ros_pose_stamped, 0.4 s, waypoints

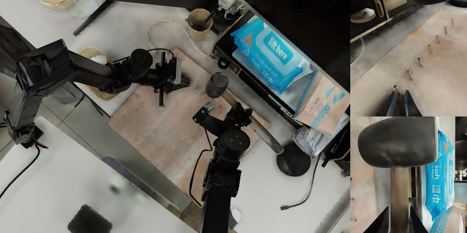R 428 -135 143, 80 31 -51, 56 -7 83, 20. L 426 34 23, 55 -73 -40, -80 -60 0, 12. Camera 180 -122 1022, 14 11 -98, 64 -77 0
right_pose: {position: {x: 0.4284, y: -0.1352, z: 0.1432}, orientation: {x: 0.585, y: 0.644, z: 0.441, w: 0.221}}
right_gripper: {position: 0.0201}
left_pose: {position: {x: 0.4264, y: 0.0336, z: 0.0233}, orientation: {x: 0.749, y: -0.374, z: 0.490, w: 0.244}}
left_gripper: {position: 0.0116}

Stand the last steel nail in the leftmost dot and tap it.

right_pose: {position: {x: 0.4284, y: -0.1352, z: 0.1431}, orientation: {x: 0.584, y: 0.644, z: 0.441, w: 0.221}}
right_gripper: {position: 0.0000}
left_pose: {position: {x: 0.4154, y: 0.0419, z: 0.0329}, orientation: {x: 0.806, y: -0.251, z: 0.474, w: 0.251}}
left_gripper: {position: 0.0127}
